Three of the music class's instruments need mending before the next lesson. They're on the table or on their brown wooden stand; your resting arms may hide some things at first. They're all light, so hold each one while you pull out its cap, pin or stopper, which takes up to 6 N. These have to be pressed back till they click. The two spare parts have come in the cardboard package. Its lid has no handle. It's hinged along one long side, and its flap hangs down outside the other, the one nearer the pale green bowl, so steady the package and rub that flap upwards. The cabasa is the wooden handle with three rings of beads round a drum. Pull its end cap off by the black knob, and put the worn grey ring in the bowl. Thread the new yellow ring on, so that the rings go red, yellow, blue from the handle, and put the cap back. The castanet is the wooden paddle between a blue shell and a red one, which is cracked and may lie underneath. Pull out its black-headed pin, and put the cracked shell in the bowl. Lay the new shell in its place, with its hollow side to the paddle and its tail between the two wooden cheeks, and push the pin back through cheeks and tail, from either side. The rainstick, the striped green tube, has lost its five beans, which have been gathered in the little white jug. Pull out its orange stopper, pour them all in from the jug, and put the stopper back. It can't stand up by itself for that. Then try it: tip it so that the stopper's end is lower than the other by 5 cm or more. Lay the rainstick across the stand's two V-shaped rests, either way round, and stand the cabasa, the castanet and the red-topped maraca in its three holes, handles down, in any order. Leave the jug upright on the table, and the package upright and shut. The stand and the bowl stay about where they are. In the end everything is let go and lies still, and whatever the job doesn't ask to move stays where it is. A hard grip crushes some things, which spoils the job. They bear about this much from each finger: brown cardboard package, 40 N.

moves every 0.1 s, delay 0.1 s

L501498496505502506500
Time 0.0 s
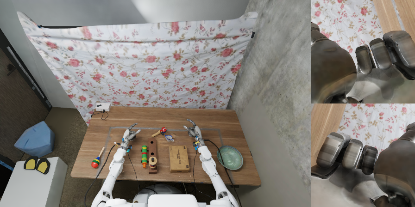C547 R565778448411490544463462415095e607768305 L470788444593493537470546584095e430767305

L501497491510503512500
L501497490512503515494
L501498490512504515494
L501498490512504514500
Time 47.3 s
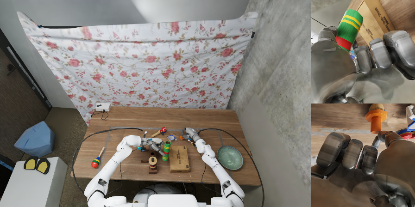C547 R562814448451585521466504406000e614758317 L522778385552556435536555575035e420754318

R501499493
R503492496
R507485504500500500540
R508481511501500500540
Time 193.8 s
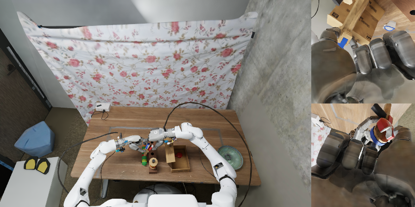C547 R495752388471596498585525454049e606744340 L488768389568561459542513590020e403743301

R521471495500501509495 L504489495496500493490
R525473491499501513495 L505490495496501493490
R522484492499500511500 L504492496497501495490
R521485492499500511491 L503493497497500495490
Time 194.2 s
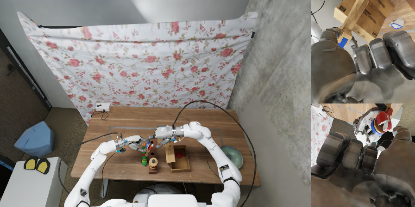C547 R502740386458591497581536454047e612744336 L489764387573553456544514589020e404744300

R523480489498500514491 L504492496497500494490
R522483492498501512500 L504493496497501495490
R522485492498501512500 L504492495497501495490
R524480488498500514500 L504490496497500494490
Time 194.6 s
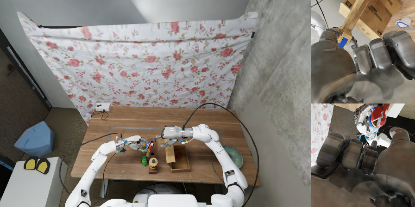C547 R510733382443582495574549453036e618746328 L491761386576546454545514588020e404746299

R521483491498500511500 L504492496497500495490
R524482491498501513500 L507486493495501490490
R528476487498500517500 L510478490492501485490
R520486492498501511500 L512477488491501483490
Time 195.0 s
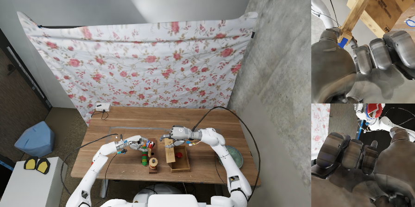C547 R519723377428569493563561453036e622749321 L493755384581533451547514587020e405747298

R508499499499501503500 L511478488491501483490
R502501500 L511479488491501483490
L512481487490501483490
L512483487490502483490
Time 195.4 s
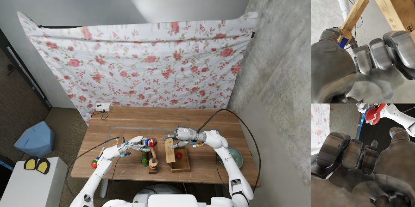C547 R522722376424564492559564452036e623750317 L497746380585507448551513585020e408752295

L513484486490502482490
L513486486491502482490
L513487486491502483490
L513488487490501483490
